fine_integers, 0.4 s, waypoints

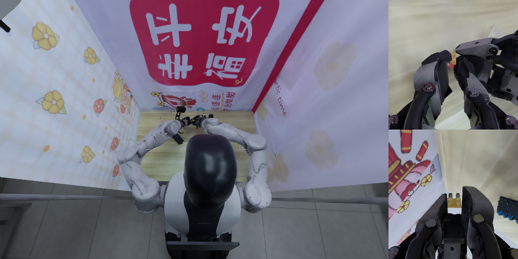R 565 46 114, 52 51 -69, -78 -4 -62, 16. L 553 73 135, 55 -52 -65, -28 -85 43, 8. Camera -7 28 1303, 38 1 -92, 1 -100 -1
56539,4577,11370,-18276,14457,-1240,1643,55316,7316,13520,24552,-1703,8740,787

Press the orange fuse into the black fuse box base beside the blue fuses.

56537,4579,11370,-18289,14455,-1242,935,56274,6285,12243,24385,-1309,8574,668
